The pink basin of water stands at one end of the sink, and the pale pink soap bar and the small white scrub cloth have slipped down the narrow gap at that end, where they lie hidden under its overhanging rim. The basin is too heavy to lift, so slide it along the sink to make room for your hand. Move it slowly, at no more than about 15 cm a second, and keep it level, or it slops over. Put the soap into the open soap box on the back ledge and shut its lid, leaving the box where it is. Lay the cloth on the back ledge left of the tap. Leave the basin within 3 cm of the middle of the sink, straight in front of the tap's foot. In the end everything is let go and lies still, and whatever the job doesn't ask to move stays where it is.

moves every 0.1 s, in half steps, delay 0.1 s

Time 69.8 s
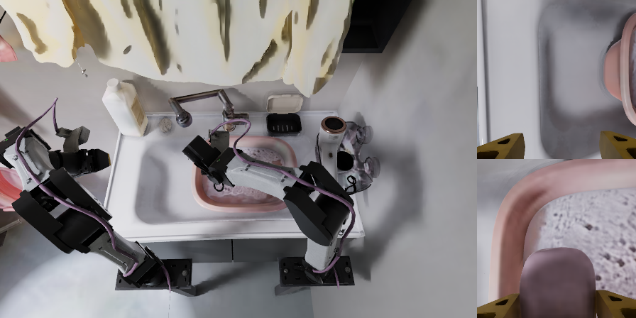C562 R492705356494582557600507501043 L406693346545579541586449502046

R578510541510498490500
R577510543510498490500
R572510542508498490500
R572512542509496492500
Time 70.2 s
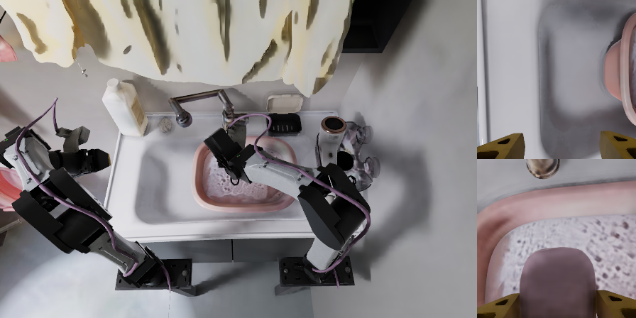C562 R505704363498579562600504499043 L406693346545579541586449502046

R572512542509496492500
R568512541507494494500
R566510541507494494500
R564510542507492496500
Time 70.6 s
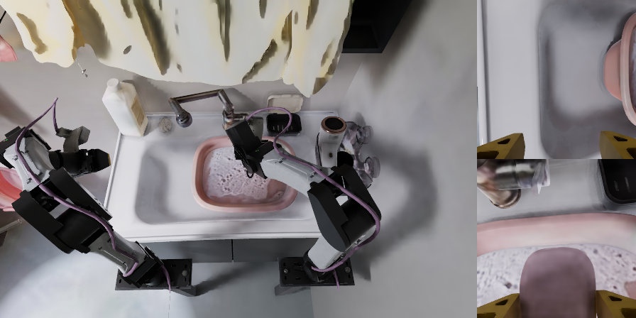C562 R518703371502575566600500496043 L406693346545579541586449502046

R559512539507492496500
R562512540507492496500
R560512540507492496500
R555510539507492496500
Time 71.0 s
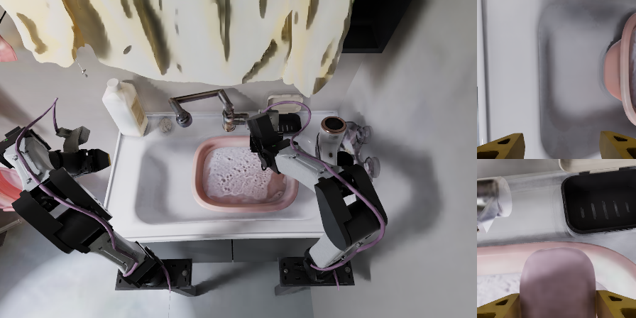C562 R530703378505572569600498495043 L406693346545579541586449502046

R534512525504490499500
R523514522504490499500
R520518516502490500500
R522522516500492500500
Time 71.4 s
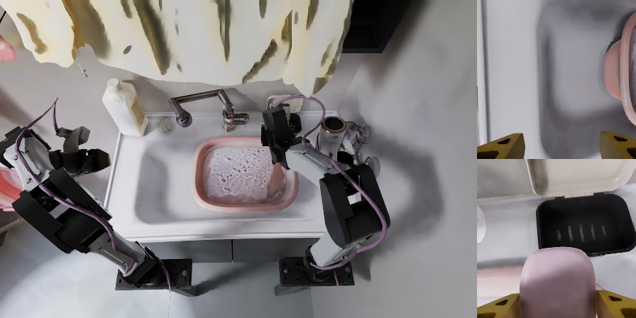C562 R537701382506569572600496496043 L406693346545579541586449502046

R521524514500494500500
R517526511498492500500
R510528508498492500500
R509532506496494501500
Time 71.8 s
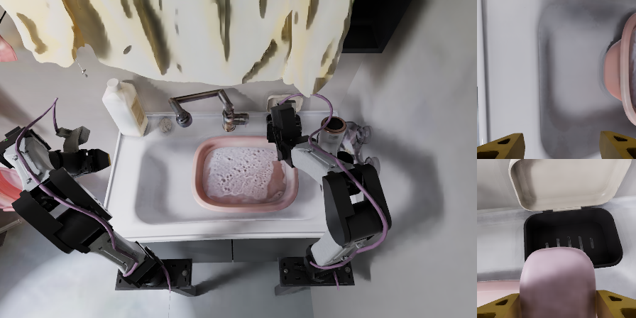C562 R541700385506567574600496496043 L406693346545579541586449502046

R509532506496494501500
R509534506496494501500
R509536504496494501500
R502538502494494501500
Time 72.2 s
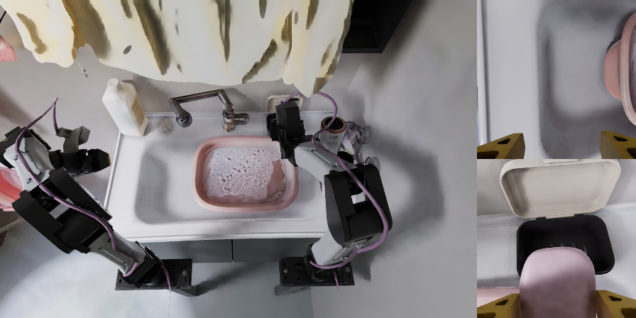C562 R544699386507566575600495496043 L406693346545579541586449502046

R498540498492494502500
R495540497492494502500
R495540497492496502500
R495540497492496502500
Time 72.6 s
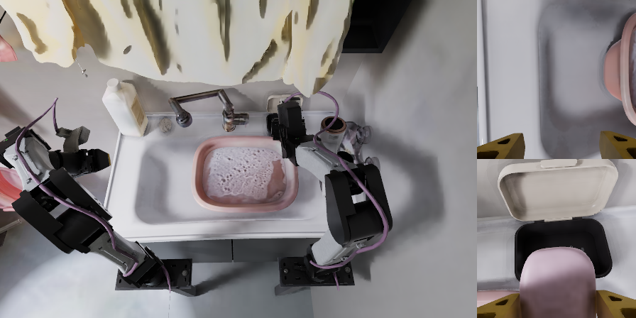C562 R544698387506565575600495496043 L406693346545579541586449502046

R495540497492496502500
R497538497492496502500
R499524496
R498508500
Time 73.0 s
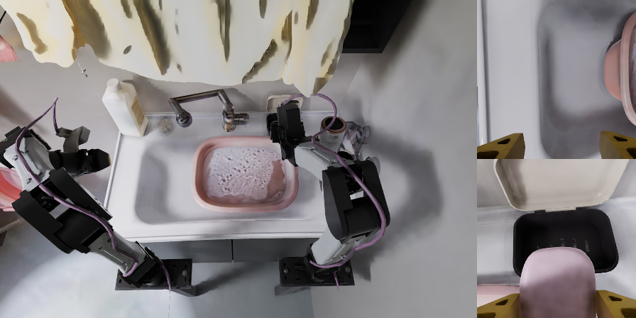C562 R544704386505569573600495498043 L406693346545579541586449502046

hold
hold
hold
hold
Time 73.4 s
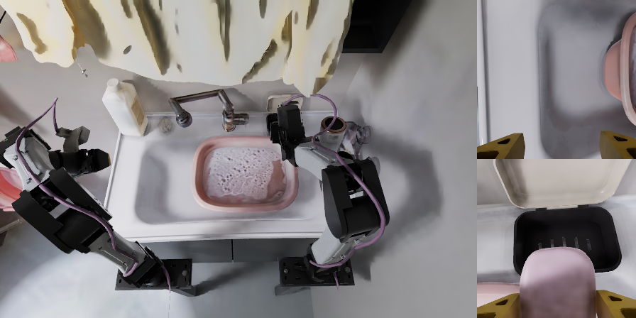C562 R544704386504568573600496498043 L406693346545579541586449502046

hold
R505514525
R511528551
R513536571
R514528583
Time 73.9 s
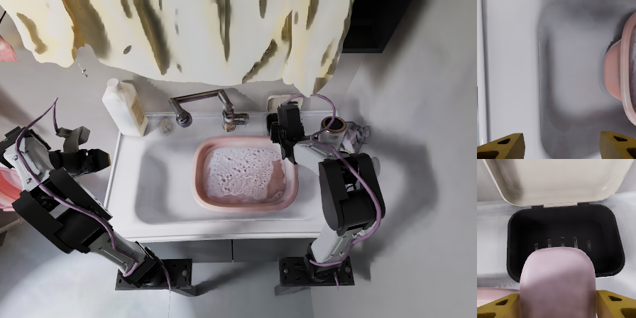C562 R545710391505571571600495498043 L406693346545579541586449502046

R508514586509496502500
R505506581511496502500
R503498561509496502500
R500504541506496501500
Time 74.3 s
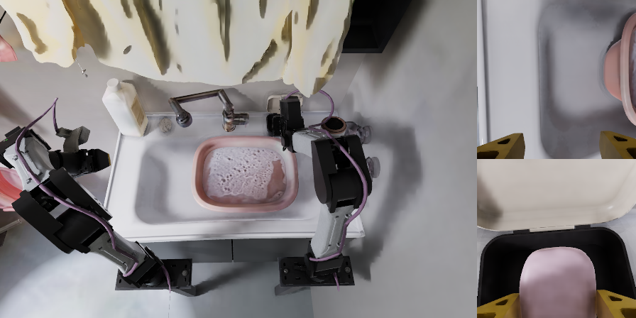C562 R547715402505570571600495498043 L406693346545579541586449502046

R498508531506496501500
R499508525506498501500
R500510518
R499508515
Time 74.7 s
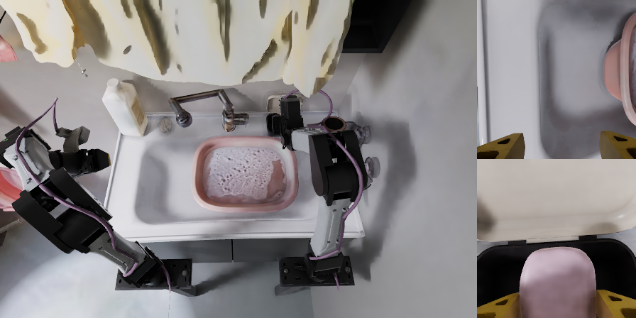C562 R547719404504570572600495500043 L406693346545579541586449502046

R499506515
R500506510
R501510506
R501512504
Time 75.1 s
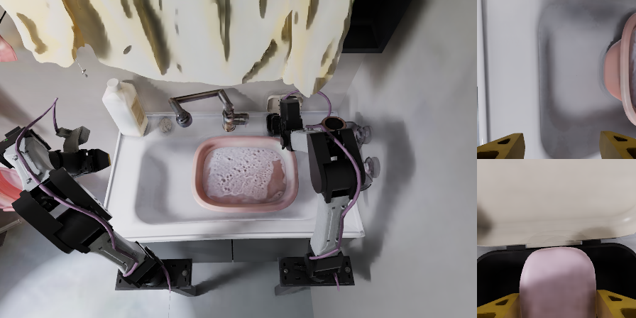C562 R547720405503568573600496500043 L406693346545579541586449502046

R502518502
R502522500
R502520498
R502514498
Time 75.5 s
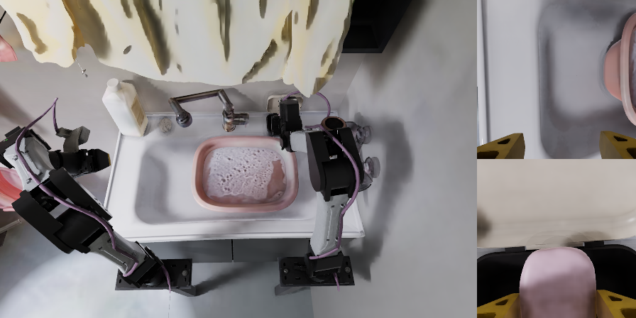C562 R547722405503568574600496500043 L406693346545579541586449502046

R502508500
R504506499
R503508497
R502508498
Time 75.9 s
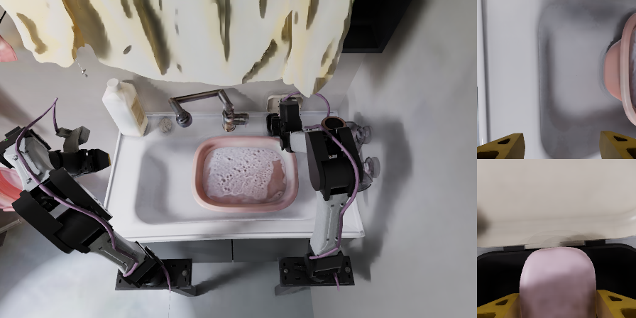C562 R547722406503567574600496500043 L406693346545579541586449502046

R502506498
R500504498
hold
hold
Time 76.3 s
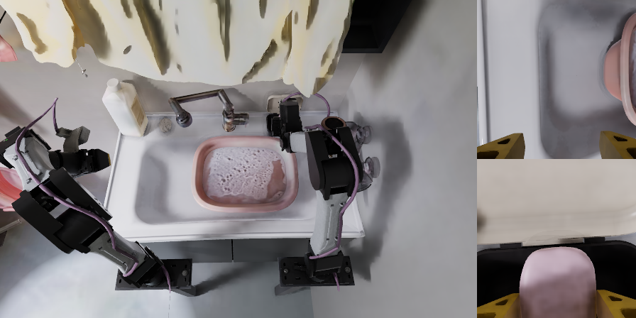C562 R547723405503568574600496500043 L406693346545579541586449502046

R500500498498500500514
R500500500498500500509
R500500500498500500505
hold
